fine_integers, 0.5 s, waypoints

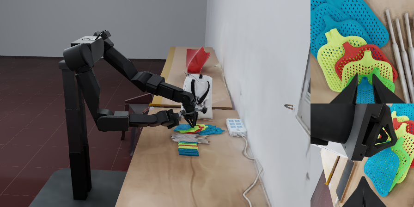R 512 0 77, 46 80 -38, 36 -56 -75, 0. L 608 17 39, 24 -8 -97, -33 -94 0, 23. Camera 573 -1763 821, -10 93 -34, 99 11 0
51247,0,7663,-20308,-1090,-7427,0,60804,1702,3890,30347,-5208,3856,2320

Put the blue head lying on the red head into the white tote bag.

51221,30,7666,-20289,-1096,-7372,0,60615,1357,3811,30393,-5330,3740,2337
